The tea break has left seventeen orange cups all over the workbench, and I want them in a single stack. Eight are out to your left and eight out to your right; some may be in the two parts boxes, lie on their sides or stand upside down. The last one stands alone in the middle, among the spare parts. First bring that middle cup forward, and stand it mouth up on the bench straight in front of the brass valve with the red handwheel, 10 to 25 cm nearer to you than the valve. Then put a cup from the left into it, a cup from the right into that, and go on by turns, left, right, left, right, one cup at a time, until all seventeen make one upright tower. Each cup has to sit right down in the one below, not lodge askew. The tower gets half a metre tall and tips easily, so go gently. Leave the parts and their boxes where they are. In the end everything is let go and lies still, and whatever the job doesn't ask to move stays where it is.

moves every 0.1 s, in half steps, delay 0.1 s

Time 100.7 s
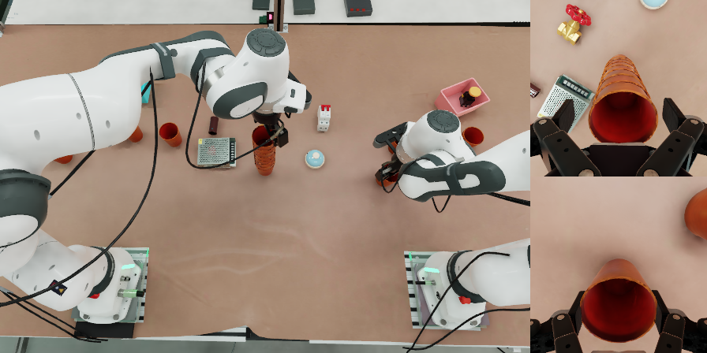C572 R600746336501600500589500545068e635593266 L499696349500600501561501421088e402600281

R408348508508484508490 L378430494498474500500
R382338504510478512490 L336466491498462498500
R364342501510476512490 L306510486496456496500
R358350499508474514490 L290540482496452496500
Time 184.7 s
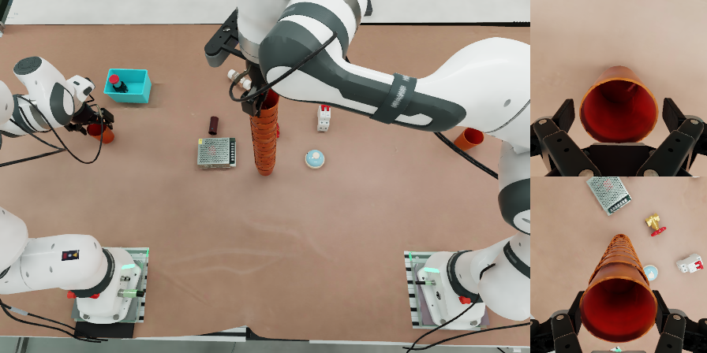C572 R498654344497600500551501586069e603610290 L350751375500600501597500524088e371602294

R482526512498504492490
R486526510500504494490
R486530508500504496490
R488534508500504496490
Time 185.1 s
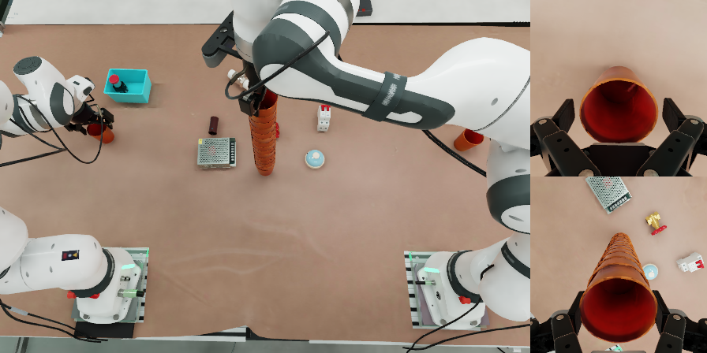C572 R497655344498600500551501586069e601612292 L350751375500600501597500524088e371602294

R488536508
R486542508
R486546506
R500500500500500500490
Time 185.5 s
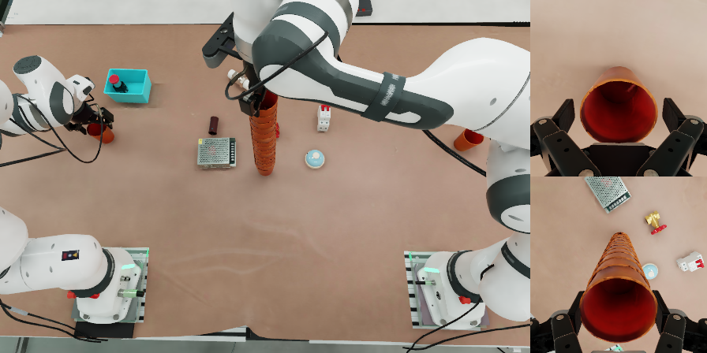C572 R497656345498600500551501586069e601612292 L350751375500600500597500524088e371602294

R500500500
hold
hold
R500504498
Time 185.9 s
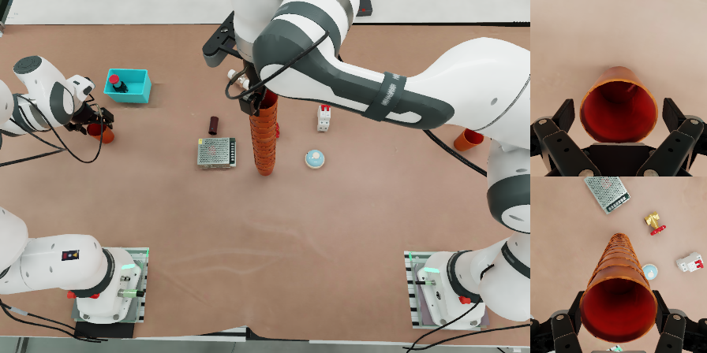C572 R497655345498600500552501586069e601612292 L350751375500600500597500524088e371602295

R500504498
R500506498
R500506498500500500520 L500498500500500500460
R500506500500500500520 L500498500500500500460
R498504500500500500520 L500498500500500500460
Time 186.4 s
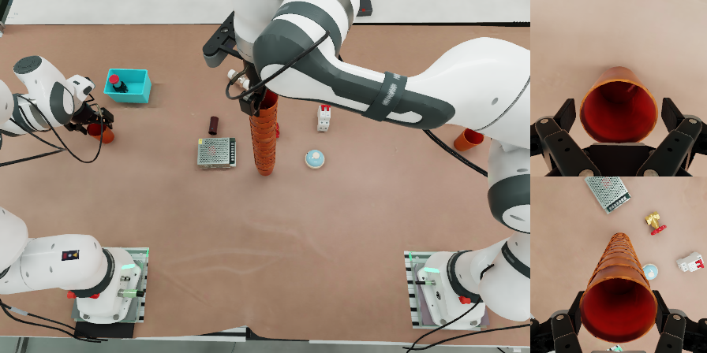C572 R498656345498600499551501586081e601612292 L350751375500600500597500524070e371602295

R498502502500500500514 L500500500500500500460
L500500498500500500460
L500500498500500500460
L500500498500500500460
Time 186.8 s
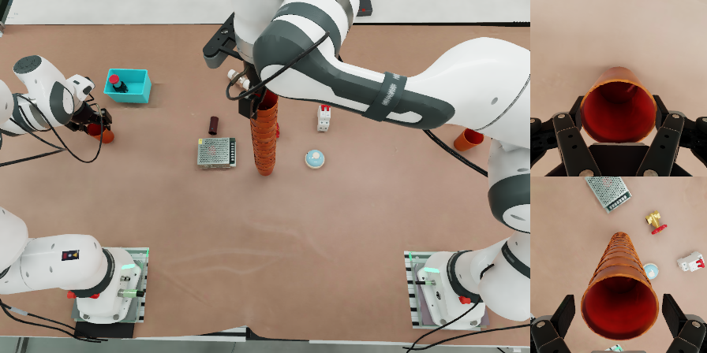C572 R498656344498600499551501586088e601612292 L350751375500600500597500524068e371602294

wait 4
R498494502 L500494498
R498488502 L500488498
R498460502 L502462498
R498432502 L506434498
R526402504504510498500 L532394493502508500490
R548386509506522496500 L556362487506516500490
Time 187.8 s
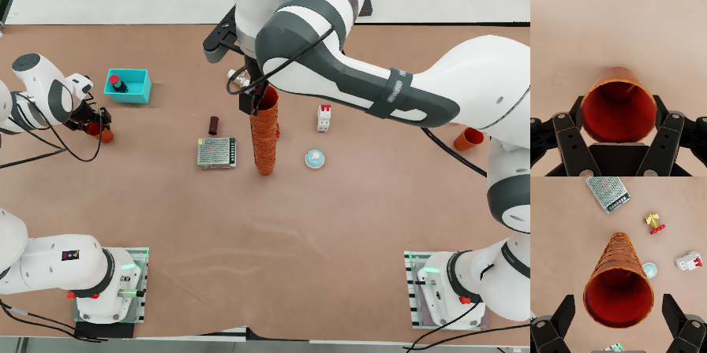C572 R499649345498600500552501586088e601612291 L351747376501600499597499524068e372600290

R586410518510536494500 L590342476508526500490
R584446516508534492500 L577378473508522500490
R624470518512544488500 L591382462508526500490
R662504513514554486500 L601388454508528500490
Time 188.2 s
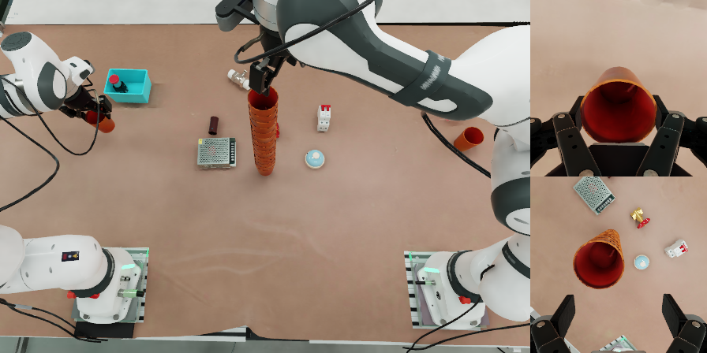C572 R511636349499600506567496574088e607607287 L364726375502600502599497511068e376595274

R692530512516564484500 L621378452510532500490
R708562508518570486500 L635366453510534498490
R716586504518572486500 L643358451512536496490
R710606500518572488500 L643358449512534496490
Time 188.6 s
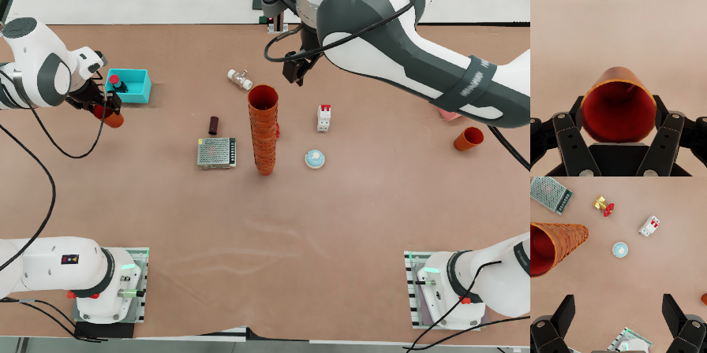C572 R532641354508599512584487552088e619599278 L380710372502600504600498496068e379593260

R702614498520572490500 L643360451512534494490
R692616496520572494500 L643362453512534492490
R686612498520570496500 L645362459510534490490
R682606501522570496500 L645360463510534490490
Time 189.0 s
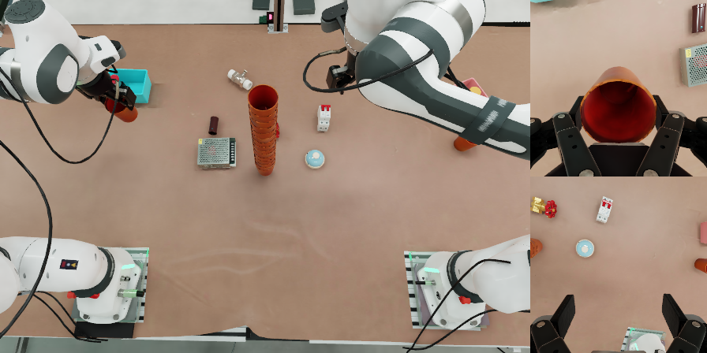C572 R559659356519597516596479518088e631593263 L400690365503600509598499479068e380593245

R682600505522570496500 L647360467508536490490
R680596509524568496500 L647360467508536490490
R676594511524568496500 L649360469508536490490
R674592511524568496500 L649360469506536490490
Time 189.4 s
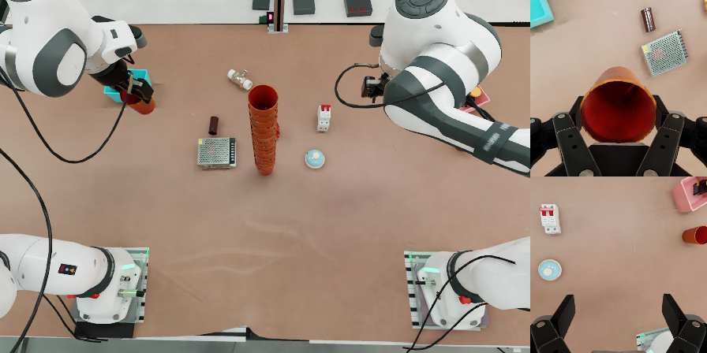C572 R585676359527595516595476481088e637593254 L421670361506599513592499461068e379594239

R672590511524568498500 L649360467506536490490
R668590513524568500500 L647360469506536490490
R666588513522568500500 L649360471504536490490
R666588515522568502500 L653364473504536490490
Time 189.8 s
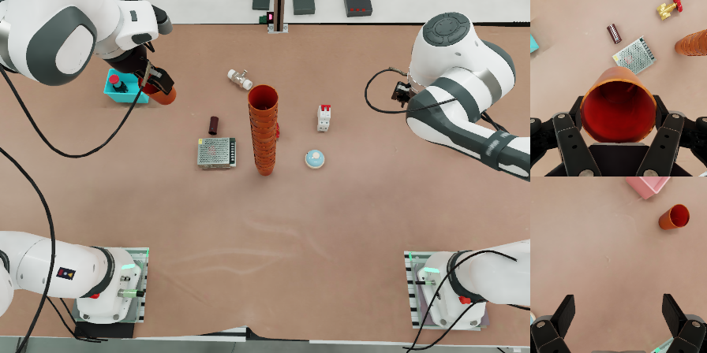C572 R610693361534593514582478447088e638593250 L441650355510598516584500446068e379594239

R664586515522568502500 L656368477502536490490
R662586517520566504500 L664382479500536490490
R658590519520566506500 L668396481500536490490
R652594525518566508500 L668420481498534492490
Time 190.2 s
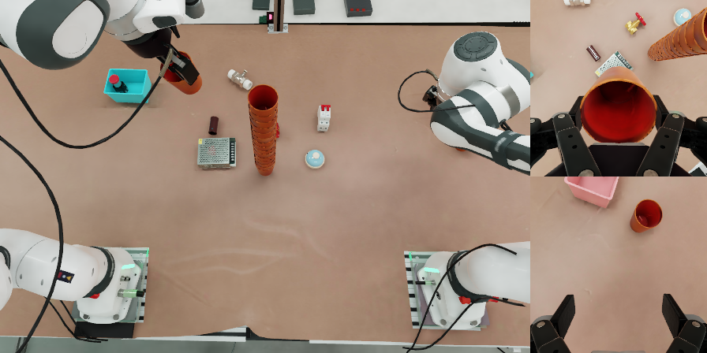C572 R635707363536593510559486420088e638593253 L462632350515597518573502432068e382594245

R647598529516566512500 L664440481498532494490
R635596531514562512500 L648466485498526494490
R627594532512558512500 L634482489500522496490
R609586532510548508500 L608502494500512498490
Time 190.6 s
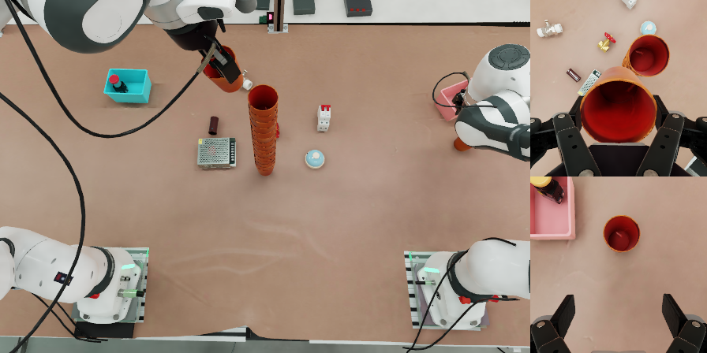C572 R657721365533594506531495405088e640593262 L484626345521597515561499421068e387593254

R595580530510542506500 L592514496
R577570529506526504500 L570524501
R567560531504516502500 L552528505
R553552531502508498500 L534526507504494498490
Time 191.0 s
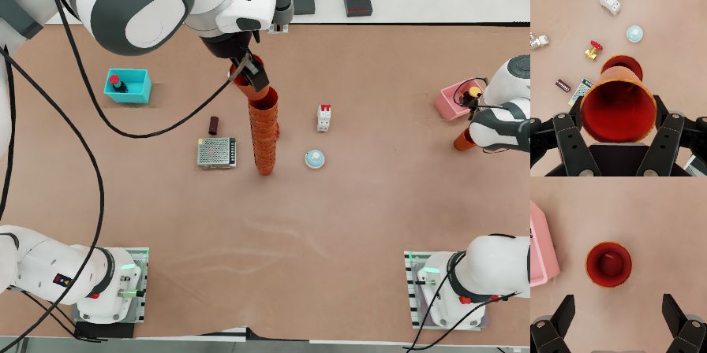C572 R670733366530595504515499401088e644594273 L494630343521597513558498418068e390593261

R543546531 L522524508506494498490
R529538529 L514518506506494498490
R521532526 L510514504506494498490
R518522524 L508508502506494500490
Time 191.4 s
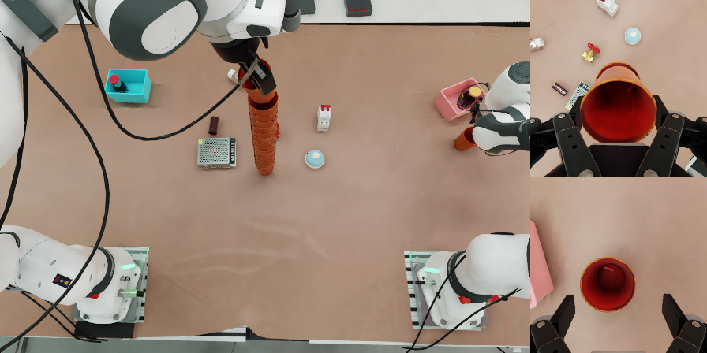C572 R674740367530595503514499401088e646596280 L496633344521597513558498418068e391594262

R518514522 L508504502506494500490
R518506520 L508502502506494498490
R516502520 L508502502506494498490
R516500520 L508502502506494498490
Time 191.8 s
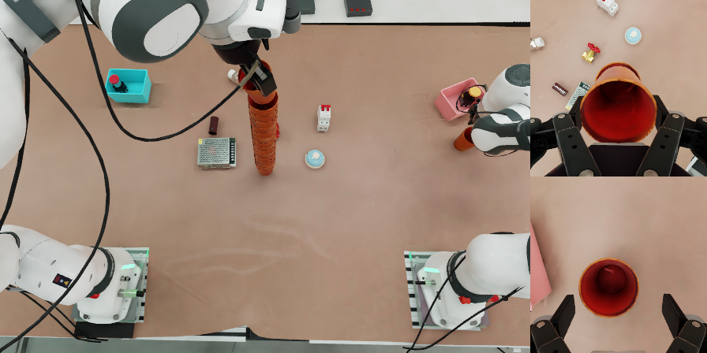C572 R674741367530595503514499401088e647596282 L496633344521597514558499419068e391594262

R516498518 L504502500504494500490
R516500518
R512500516
R508502512 L496498504
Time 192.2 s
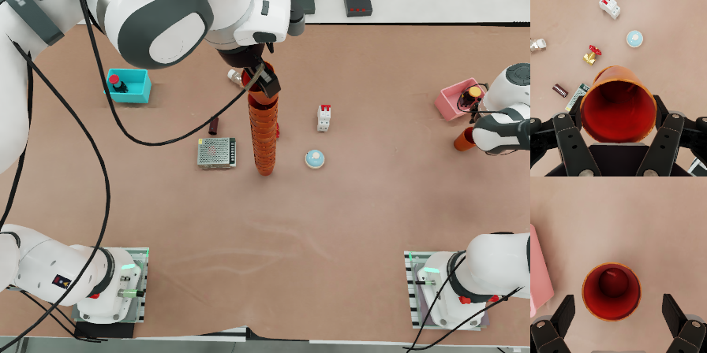C572 R676741369531595504513500401088e647597283 L498634344521597515560500420068e391594262

R502502508 L494498504
L496498502
hold
R496498498
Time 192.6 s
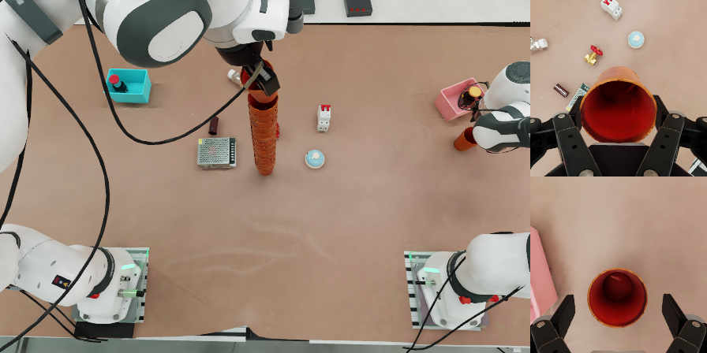C572 R676742370531595504513500401088e648597284 L497634345521597515560500420068e391594262

R496498496
R498498496
R498498496
R500498496
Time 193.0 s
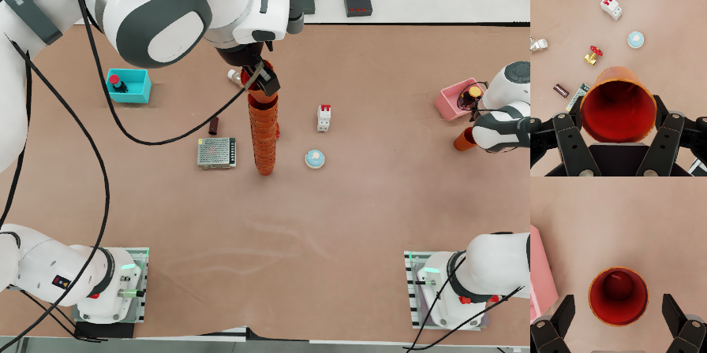C572 R676742370531595504513500401088e647597284 L497633345521597516560500420068e391594261

R500498496
R500498496
R500498496
R500498496
R500498496
R500498496
R500498496
R500498496
R500498496
R500498496
R502502498 L500502500
R504506502502500500500 L502504502
R504510504 L504504502
R504516506 L504506502
R502522508 L504508502
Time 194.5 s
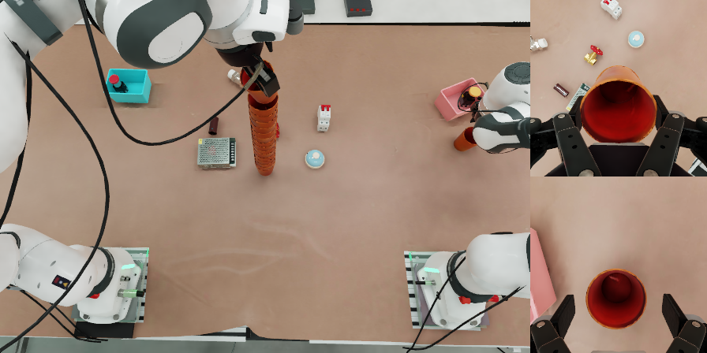C572 R677742369532595504513500401088e648597284 L497634345521597515560500420068e391594261

R500524508 L504508502
R500528508 L504510502
R500532510 L504510502
R500532510 L506508502
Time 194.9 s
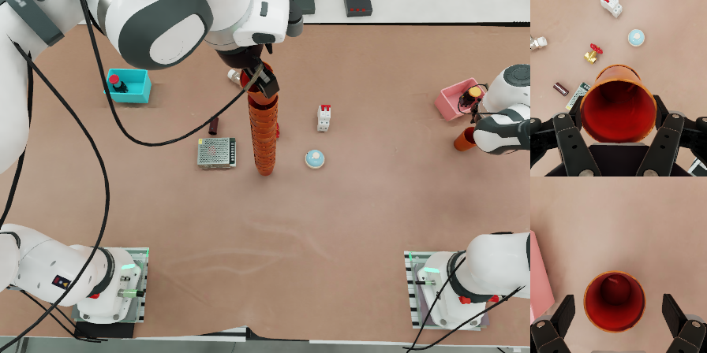C572 R677744369532595504513500401088e648598285 L497635344520597515560500420068e391594261

R502532512 L506510502
R502534512 L504510500
R502530514 L504508500
R502532514 L502510498
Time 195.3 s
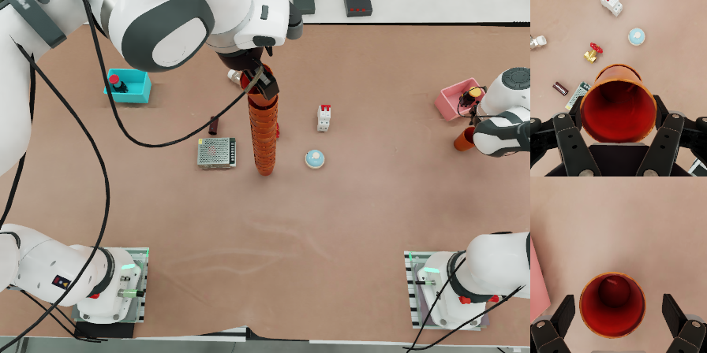C572 R677746369532595504513500401088e649598287 L496637344520597515560500420068e391594261

R502532516 L502510498
R504530516 L502508498
R502524516 L502510498
R502520516 L502510498
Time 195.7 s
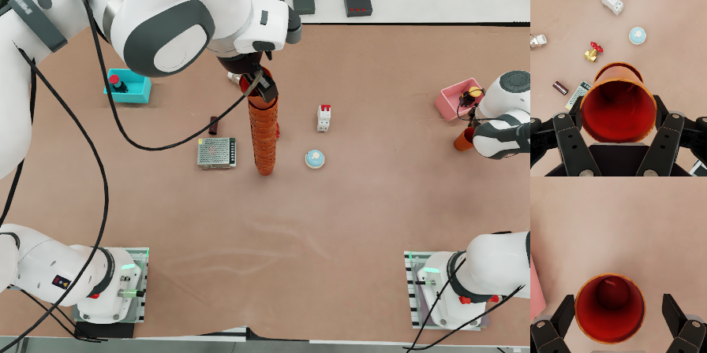C572 R678748368532595504513500401088e649599288 L496638344519597515561501420068e390593260

R500516516 L504514500498502500490
R500514516 L508516502494502504490
R500514516 L510514504492502506490
R500514514 L512516506490502508490
